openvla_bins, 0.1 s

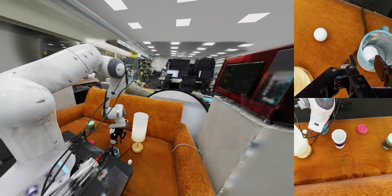R -256 407 749, 6 98 -17, -99 4 -12, 33. Camera 817, 10 -93 -35

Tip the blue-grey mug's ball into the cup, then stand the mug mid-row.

128 130 128 128 128 128 98
